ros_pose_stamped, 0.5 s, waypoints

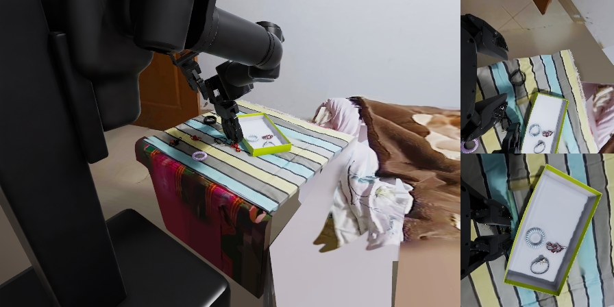R 458 -14 17, 19 -15 -97, -25 -96 10, 20. L 505 200 119, 33 -12 -94, -34 -94 0, 78. Camera -368 -674 622, 65 54 -54, 64 -77 0
right_pose: {position: {x: 0.4580, y: -0.0138, z: 0.0169}, orientation: {x: 0.985, y: -0.120, z: 0.105, w: 0.062}}
right_gripper: {position: 0.0204}
left_pose: {position: {x: 0.5051, y: 0.1996, z: 0.1188}, orientation: {x: 0.969, y: -0.172, z: 0.174, w: 0.031}}
left_gripper: {position: 0.0779}

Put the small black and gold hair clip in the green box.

right_pose: {position: {x: 0.4520, y: -0.0091, z: 0.0745}, orientation: {x: 0.985, y: -0.120, z: 0.104, w: 0.063}}
right_gripper: {position: 0.0000}
left_pose: {position: {x: 0.5052, y: 0.1995, z: 0.1187}, orientation: {x: 0.969, y: -0.171, z: 0.175, w: 0.031}}
left_gripper: {position: 0.0772}
